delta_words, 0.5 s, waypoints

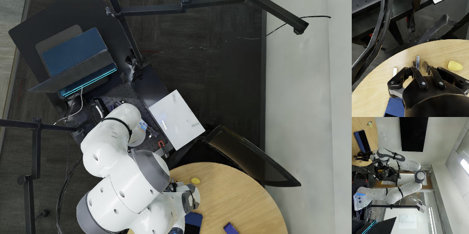R -19 1073 -260, -3 95 31, 99 -1 14, 33. Camera 1067, -1 99 12, 100 1 0

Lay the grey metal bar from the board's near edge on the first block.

R right 11 up 67 away 117 tipaway 8 ccw 5 tipleft 2
